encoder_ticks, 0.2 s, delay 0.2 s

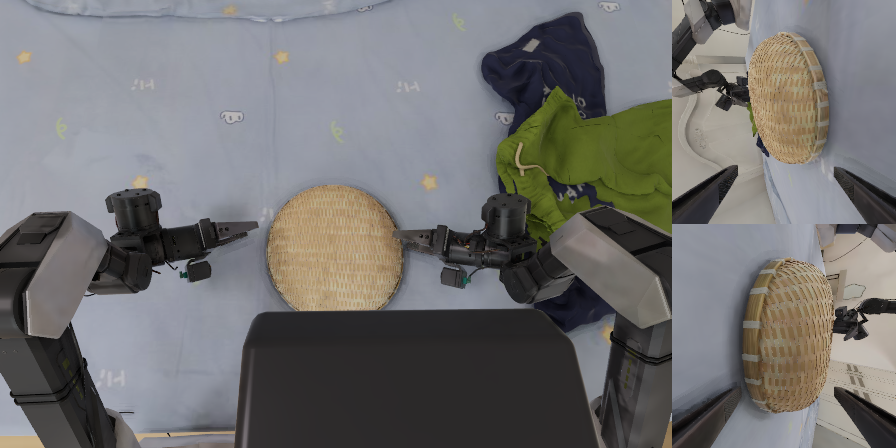R joints 16 121 -38 -54 47 -138, 352 -100 51, 26 87 -43, 1 44 90, 89. L joints 3 117 -41 -42 -64 152, 370 196 77, 29 -88 -37, 8 41 -91, 90. Camera 176 36 750, 29 -1 -96, -2 -100 0
2229,3430,1612,1428,2582,476,89,2078,3383,1580,1575,1323,3773,90

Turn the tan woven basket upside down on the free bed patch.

2199,3348,1626,1475,2587,517,90,2119,3321,1587,1639,1316,3736,90
